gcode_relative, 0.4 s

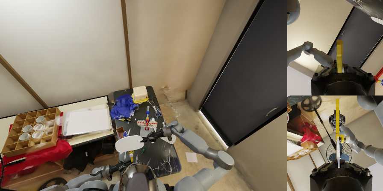R 346 -2 413, -28 93 -22, -87 -15 47, 6. L 243 70 252, 29 -94 20, 86 16 -48, 14. Camera -47 -12 1398, 66 -1 -75, -1 -100 1

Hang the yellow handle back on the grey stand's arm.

T1 G91 G1 X-2.2 Y-0.2 Z-2.9 A0.0 B0.0 C0.0 S0.0
T2 G91 G1 X0.0 Y0.0 Z0.0 A0.0 B0.0 C0.0 S0.0
